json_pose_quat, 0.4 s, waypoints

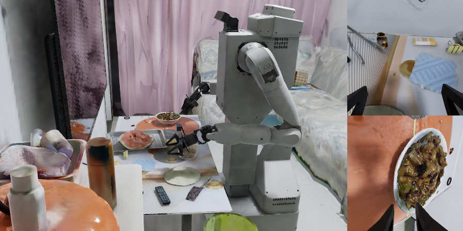R 267 -468 101, 68 5 -73, 73 0 68, 25. L 449 229 138, 93 -4 -36, -3 -100 4, 89. Camera 617 1789 887, -11 -93 -34, -99 12 0
{"right": {"position": [0.267, -0.468, 0.101], "rotation": [0.244, 0.651, 0.665, 0.273], "gripper": 0.025}, "left": {"position": [0.449, 0.229, 0.138], "rotation": [0.022, 0.826, -0.001, 0.563], "gripper": 0.089}}

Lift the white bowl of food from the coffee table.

{"right": {"position": [0.270, -0.467, 0.097], "rotation": [0.247, 0.644, 0.674, 0.265]}, "left": {"position": [0.449, 0.231, 0.136], "gripper": 0.090}}
